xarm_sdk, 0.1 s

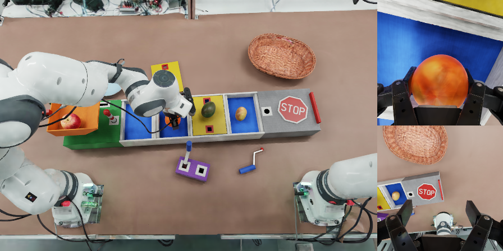R 529 -562 483, -11 0 -99, -12 -99 1, 85. L 298 99 74, -1 0 -100, -96 -27 1, 64. Camera -80 9 1036, 34 2 -94, -1 -100 -2
right.set_servo_cartesian([528.5, -562.1, 483.2, 179.3, 6.5, -7.2])
right.set_gripper_position(843)
left.set_servo_cartesian([298.1, 98.8, 73.5, 179.7, 0.1, -74.4])
left.set_gripper_position(638)

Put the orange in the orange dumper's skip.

right.set_servo_cartesian([528.5, -562.0, 483.3, 179.3, 6.5, -7.2])
right.set_gripper_position(850)
left.set_servo_cartesian([297.0, 101.9, 74.6, 179.8, 0.1, -74.3])
left.set_gripper_position(243)
